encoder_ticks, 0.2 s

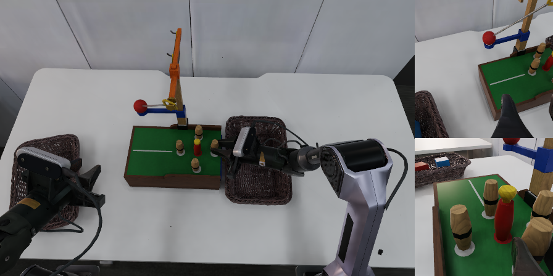R joints 11 123 -48 -63 -62 15, 366 -51 124, 35 89 -30, 93 -37 0, 21. L joints -18 34 -31 -2 32 3, 219 231 320, 80 -27 -53, -33 -94 -1, 37. Camera -20 -15 884, 48 -1 -88, -1 -100 1
2177,3443,1500,1332,1340,2223,21,1843,2438,1700,2023,2415,2082,37

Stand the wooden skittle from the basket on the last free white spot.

2177,3455,1500,1339,1345,2217,0,1843,2438,1700,2023,2415,2082,38
